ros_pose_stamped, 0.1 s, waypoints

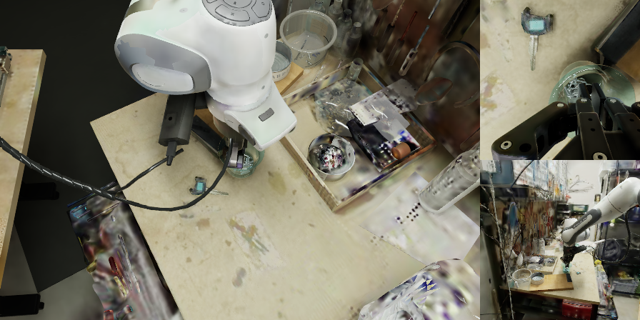R 612 -105 54, 1 3 -100, 19 98 3, 10. Camera 583 -431 673, 4 45 -89, 100 -7 1
pose: {position: {x: 0.6117, y: -0.1050, z: 0.0543}, orientation: {x: 0.094, y: 0.995, z: 0.016, w: 0.003}}
gripper: {position: 0.0099}

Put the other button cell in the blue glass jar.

pose: {position: {x: 0.6154, y: -0.1056, z: 0.0519}, orientation: {x: 0.104, y: 0.995, z: 0.001, w: 0.005}}
gripper: {position: 0.0002}
